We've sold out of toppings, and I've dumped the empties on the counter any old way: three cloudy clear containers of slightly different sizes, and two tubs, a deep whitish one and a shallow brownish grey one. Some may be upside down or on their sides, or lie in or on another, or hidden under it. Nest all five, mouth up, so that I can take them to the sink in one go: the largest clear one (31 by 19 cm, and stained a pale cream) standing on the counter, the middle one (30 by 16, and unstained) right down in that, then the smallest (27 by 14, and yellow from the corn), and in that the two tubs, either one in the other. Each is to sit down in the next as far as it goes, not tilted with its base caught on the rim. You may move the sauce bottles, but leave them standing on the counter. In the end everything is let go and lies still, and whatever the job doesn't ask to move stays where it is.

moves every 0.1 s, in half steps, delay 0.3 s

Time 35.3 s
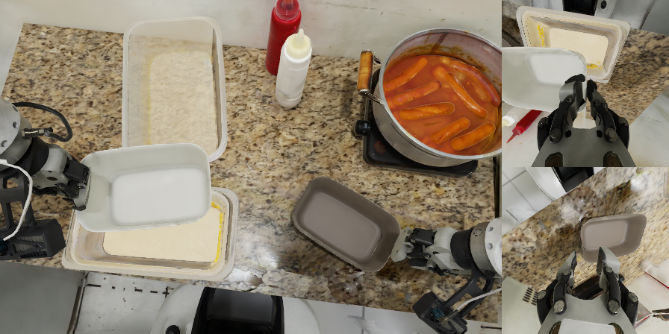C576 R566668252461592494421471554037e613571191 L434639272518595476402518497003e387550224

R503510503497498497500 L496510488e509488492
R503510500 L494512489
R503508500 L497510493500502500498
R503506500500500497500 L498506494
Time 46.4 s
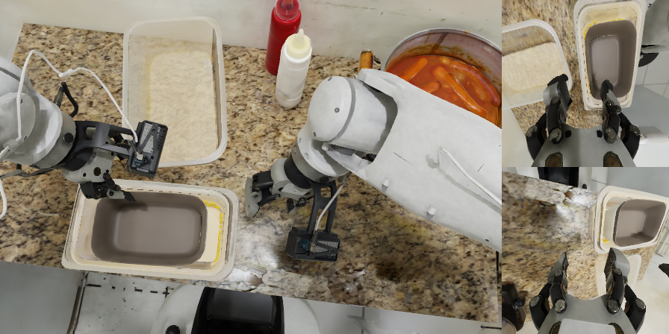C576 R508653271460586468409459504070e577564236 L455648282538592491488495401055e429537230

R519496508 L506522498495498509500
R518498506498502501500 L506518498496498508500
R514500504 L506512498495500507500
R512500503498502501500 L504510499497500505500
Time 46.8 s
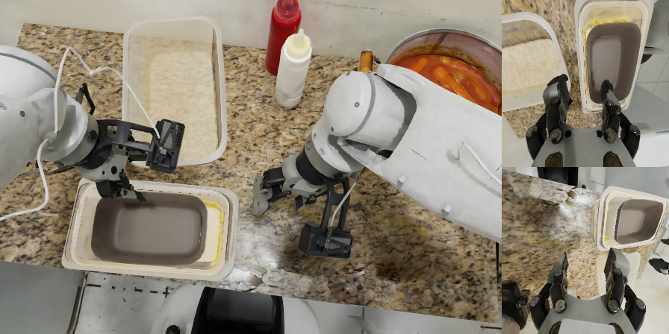C576 R511653272459585467409458504070e579565236 L456652282532594488491490401055e438539233

R511500501 L506510501498498504500
R512502503 L504510499497498505500
R511500504498500501500 L502510499497500505500
R510500502 L502508499
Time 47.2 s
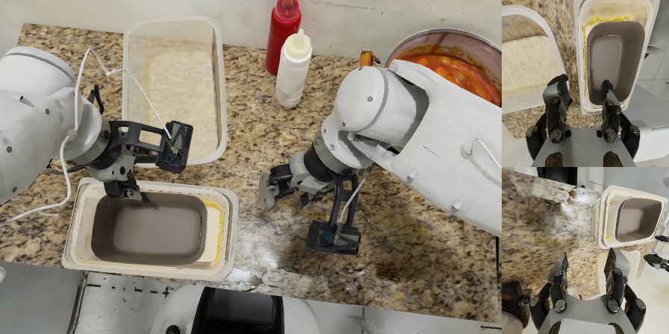C576 R513652272458585467410457505070e580565235 L457654282528595486493487401055e442540234

R506504501 L503504500
R504506499
R504506499
R504504499
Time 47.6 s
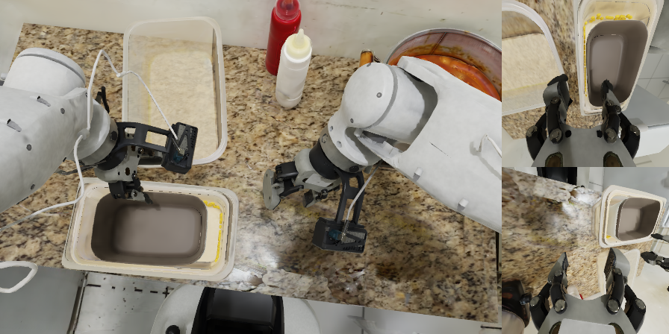C576 R514651273457584467410456505070e581565235 L457656282526595485494486401055e445541235

R503504500
R502504499
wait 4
L499522496
L499544493
L497554487
L498554488
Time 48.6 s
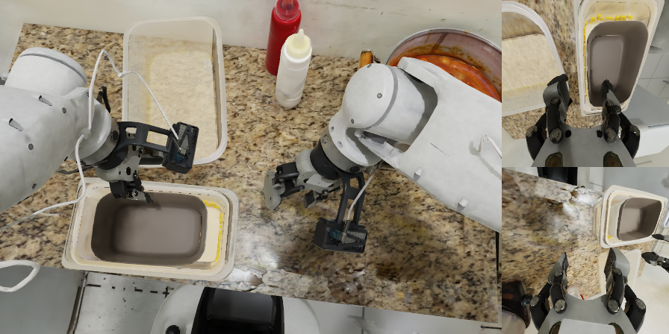C576 R514652273457584467410457505070e581565235 L457657282526595486493487401055e445542237

L500552487e488518530
L499548486e483518529
L501532489
L499520493
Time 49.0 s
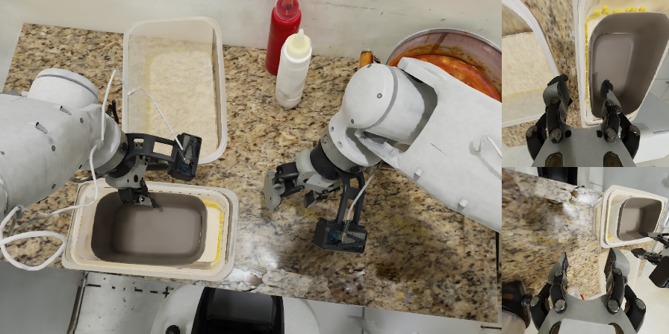C576 R514652273457584467410457505070e581565235 L457668281525596485493487401055e445546241

L501510507498498501460
L501506517498498501460
L501502514500500500460
L499500508502500499477
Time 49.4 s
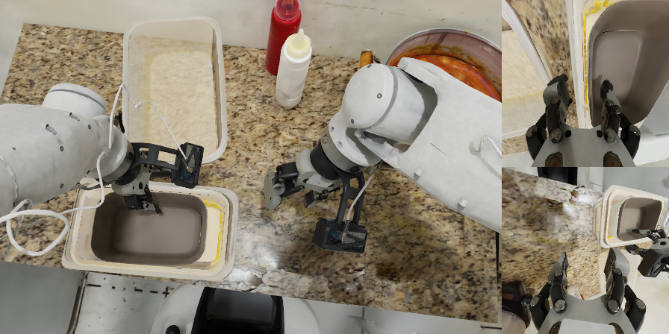C576 R514652273457584467410457505070e581565235 L457673280526595484494485401042e444548245

L497484503502500499488
L497470503500500500488
L500466503500500500488
L499468506e481482482
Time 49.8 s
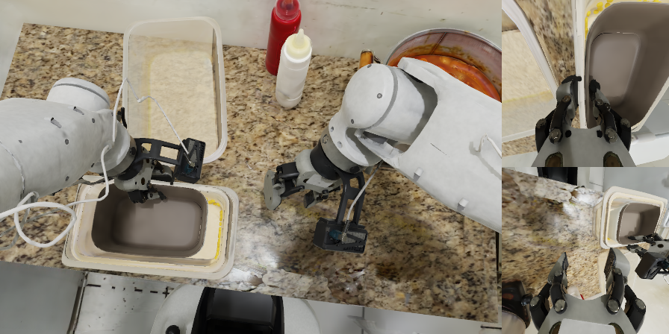C576 R514652273457584467410457505070e581565235 L457672281526595484494485401013e444548245

L499452506e475474472
L504432505
L505424509505486496490
L502426512505472496490
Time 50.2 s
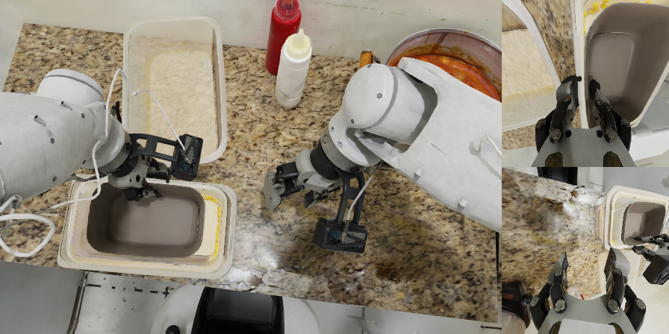C576 R514652273457584467410457505070e581566235 L457665281525595483494484401013e443545241

L494432512503466497490e504472448
L491434515503462497490e504476451
L494432518503462495490
L491434520505462496490
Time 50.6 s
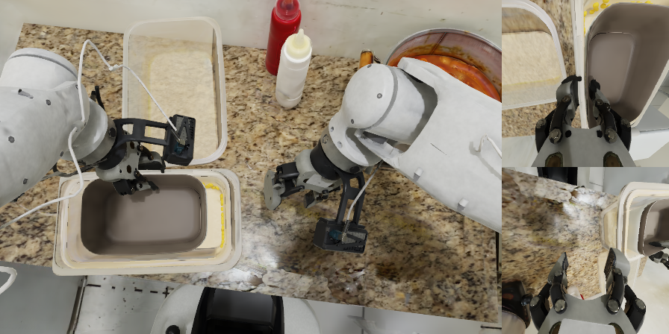C576 R514652273457584467410457505070e581566235 L457651283529595489510486402013e442539232

L494436525503462495490
L495436529503462495490e481486467
L490442539505462493490e493490475
L489444547505462493490
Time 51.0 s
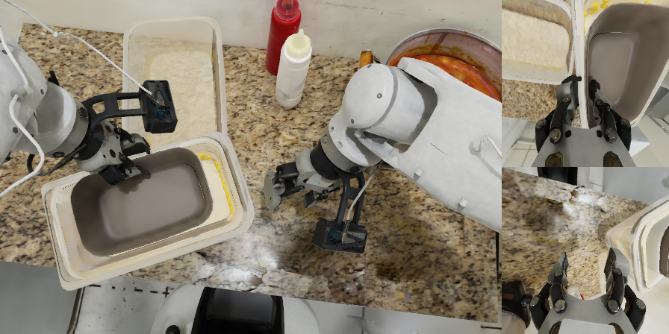C576 R514652273457584467410457505070e581566235 L457639287533594499538486408013e440535224

L484454554505462496490
L484462559506462498490e470496501
L480474562505462496490e443496509
L492476563505464491490
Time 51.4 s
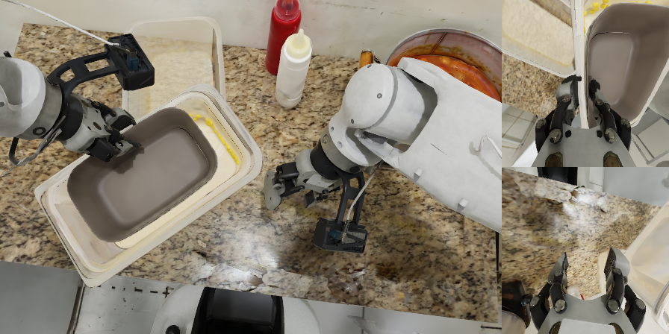C576 R514652273457584467410457505070e581566235 L455629295535593510561486422013e439534221

L491486566505462493490
L483492565503462495490e480508526
L481498566503462495490e478510528
L489498566504462492490
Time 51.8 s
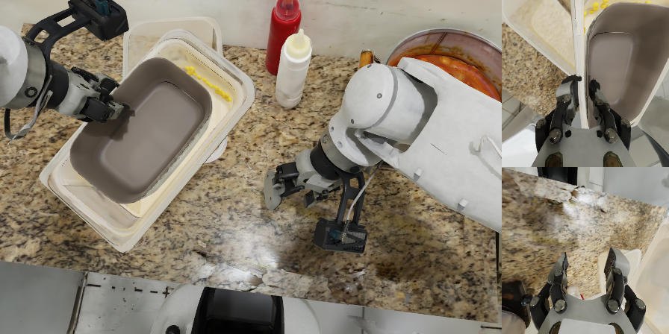C576 R514652273457584467410457505070e581566235 L452626308532592522581485443013e435535224

L489504563503464495490
L485510564505464496490
L491504540503478497490
L492508532503482497490
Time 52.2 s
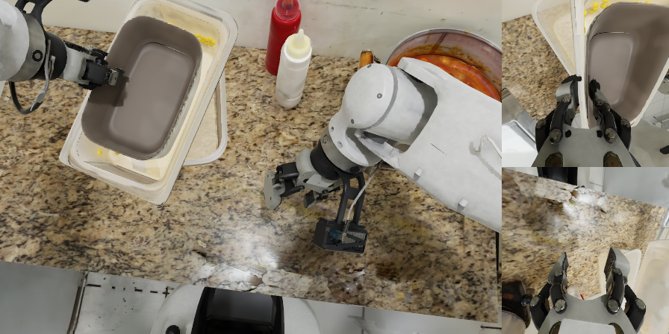C576 R514652273457584467410457505070e581566235 L448627320527591532593483468013e434537230

L492512537503476497490
L492514537505476496490e493510521
L496504524503488497490e490506510
L501506514503490497490
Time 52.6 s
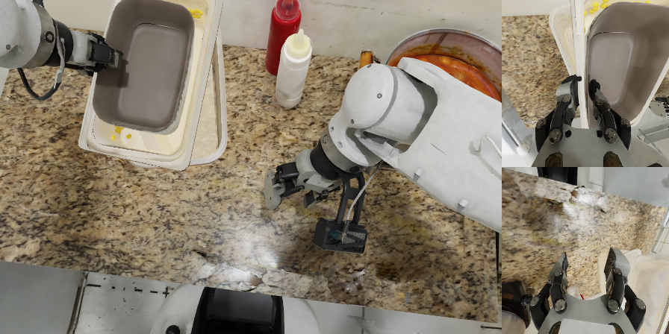C576 R514652273457584467410457505070e581566235 L446631328522591536597482486013e435539234

L501508514505488496490
L500510510503488497490
L501508507502490499490
L502504509503494497490
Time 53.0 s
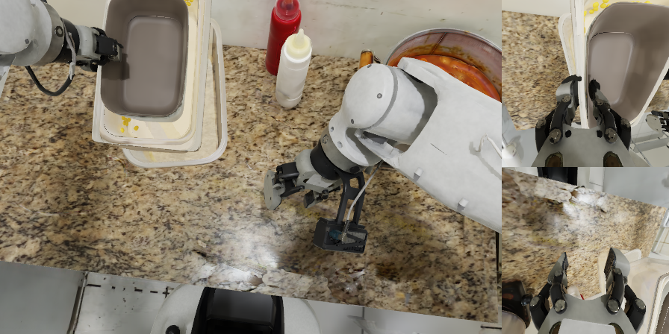C576 R514652273457584467410457505070e581566235 L445634331519590540598481495013e435541237

L502504509503494497490
L500504510503492497490
L500504510503494500490
L502502509503494500490
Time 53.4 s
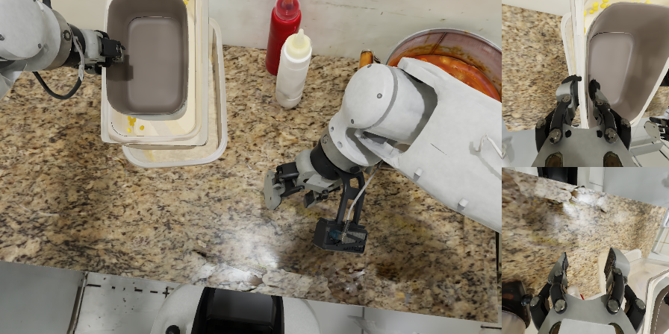C576 R514652273457584467410457505070e581566235 L445637332517590541598480501013e435541238

L502496506
L502492506
L501492507
L501490507
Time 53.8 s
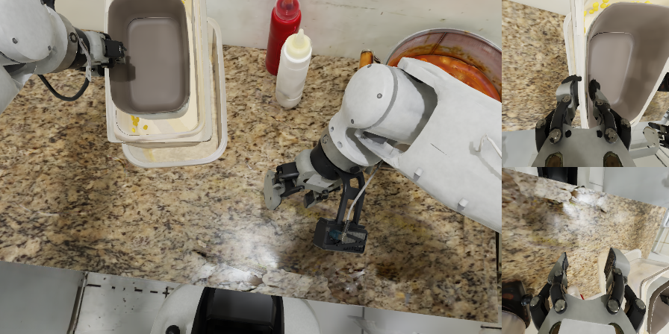C576 R514652273457584467410457505070e581566235 L445638332516590541598481505013e436542239

L501490507
L501492507
L501494504
L501496502
hold
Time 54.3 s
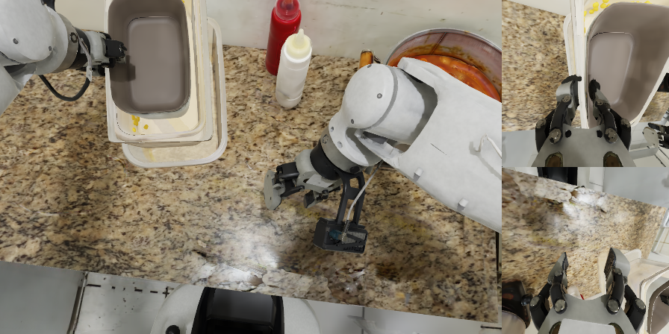C576 R514652273457584467410457505070e581566235 L445638333516589542598481505013e436542238

hold
hold
L501526502
L501552504
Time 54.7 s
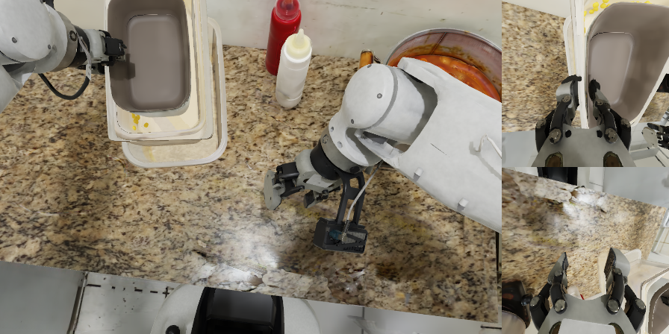C576 R514652273457584467410457505070e581566235 L445637333516589542598480505013e436542239

L502568483
L504566466
L503568485484502500490
L499572508473502498490e476552563
L495544517483500498490e476538547
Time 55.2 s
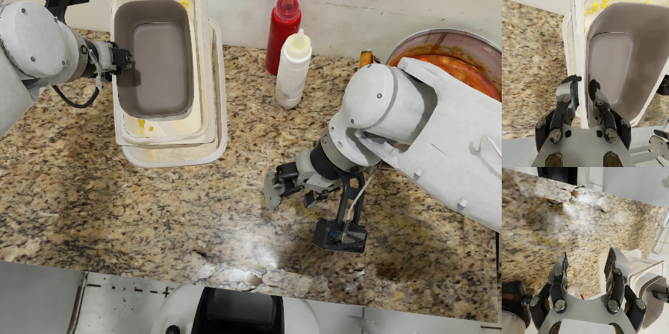C576 R514652273457584467410457505070e581566235 L445647332516588544598480505013e436546243

L499536508493498498490
L504542502494500499490
L502552499493500501490
L500550500493500501490
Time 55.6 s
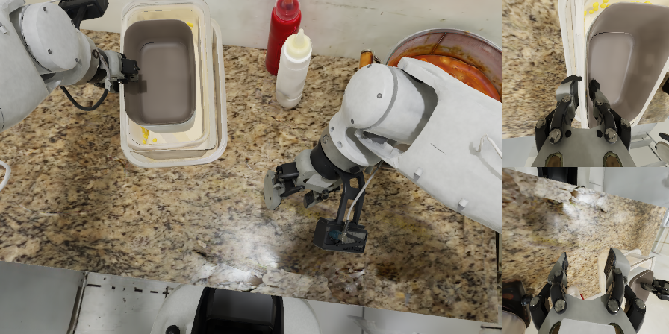C576 R514652273457584467410457505070e581566235 L445657333517593533598480507013e434552251

L500542500494500499490
L499534498
L500518497497500500514
L500508497497500500509e488506504
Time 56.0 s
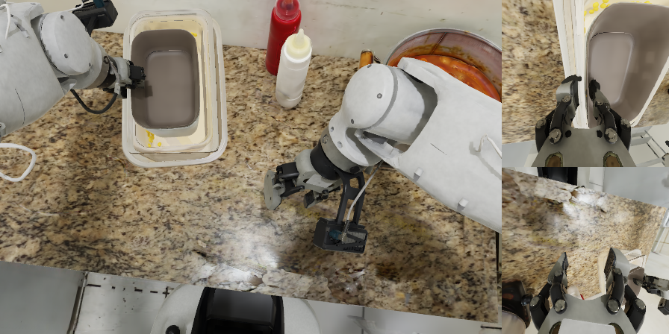C576 R514652273457584467410457505070e581566235 L445666334517594529598480508013e434556255

L501506494497500500506e490504503
L497510490
L497510490
L497510490
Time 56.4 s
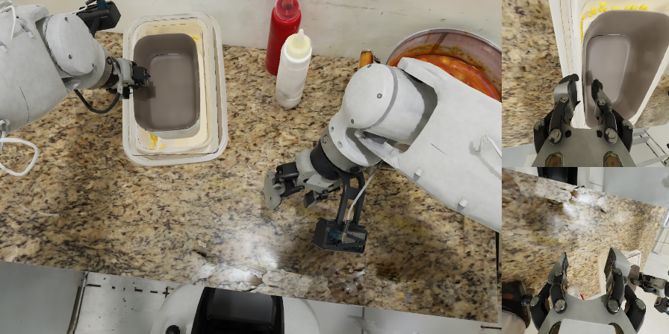C576 R514652273457584467410457505070e581566235 L446667335518594530597479508022e433558256

L501506492
L504500492
L501470494
L496442495
L496420498501500502540
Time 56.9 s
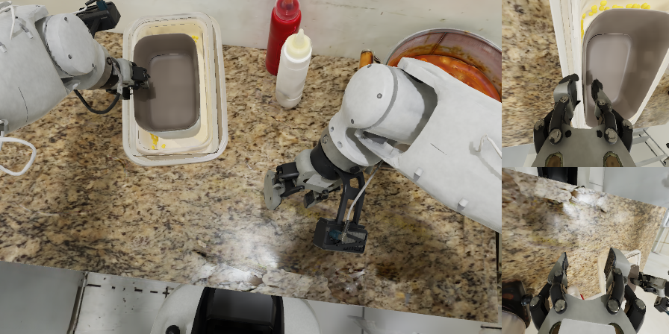C576 R514652273457584467410457505070e581566235 L446667334518594529598479508022e433557255

L495414491501500502540
L493412469500500500535e476448445
L492412452500500500516e471442431
L501446469502500499506
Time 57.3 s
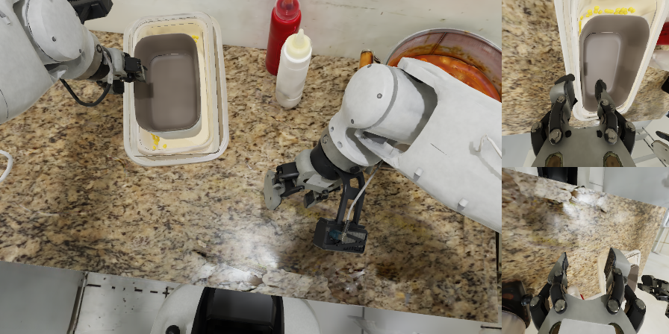C576 R514652273457584467410457505070e581566235 L445654332517594528598480508053e432551249

L502480490
hold
hold
hold
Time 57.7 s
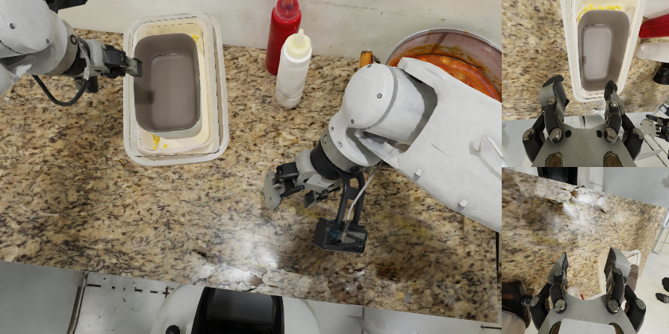C576 R514652273457584467410457505070e581566235 L444642327517594528598480508068e429544241

hold
hold
hold
hold
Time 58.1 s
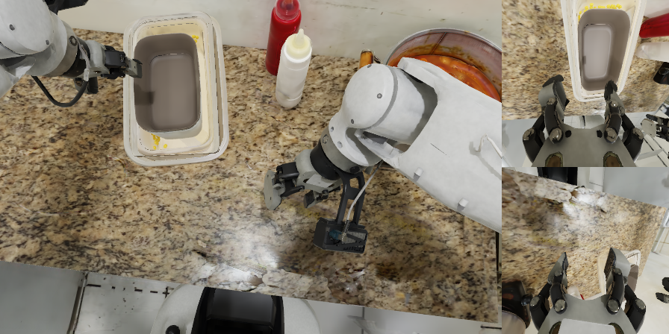C576 R514652273457584467410457505070e581566235 L444642326517594528598480508068e429543241

hold
hold
hold
hold
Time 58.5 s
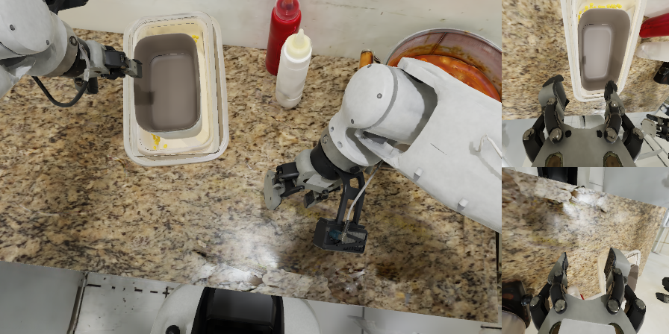C576 R514652273457584467410457505070e581566235 L444642326517594528598480508068e429543241

hold
hold
hold
hold
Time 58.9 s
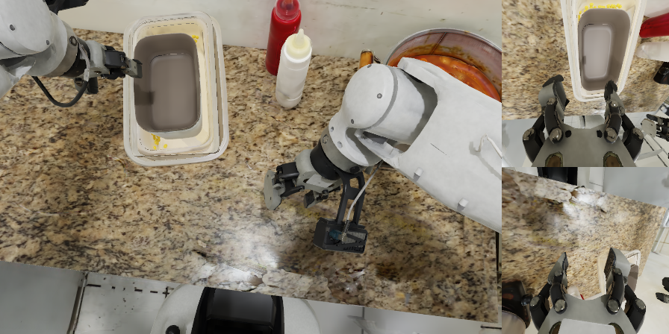C576 R514652273457584467410457505070e581566235 L444642326517594528598480508068e429543241

done
